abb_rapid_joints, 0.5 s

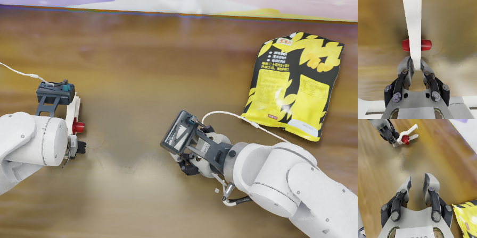R joints -44 -46 36 -116 -26 -4 54, 425 6 109, 36 73 -58, 89 -45 0, 29. L joints 20 -37 -6 -107 0 48 -65, 423 224 23, 20 -3 -98, -2 -100 2, 16. Camera 178 -16 1055, 30 2 -96, 6 -100 0
T_ROB_R: MoveAbsJ [-44.4,-45.6,35.8,-115.6,-25.8,-4.3,53.6], vmax, fine, tool0;
T_ROB_R: g_MoveTo 29.2;
T_ROB_L: MoveAbsJ [20.3,-36.6,-6.1,-106.6,0.1,48.2,-64.9], vmax, fine, tool0;
T_ROB_L: g_MoveTo 16.5;

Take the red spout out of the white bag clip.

T_ROB_R: g_MoveTo 29.8;
T_ROB_L: MoveAbsJ [20.3,-38.4,-6.2,-104.5,-0.7,56.1,-65.8], vmax, fine, tool0;
T_ROB_L: g_MoveTo 0.0;
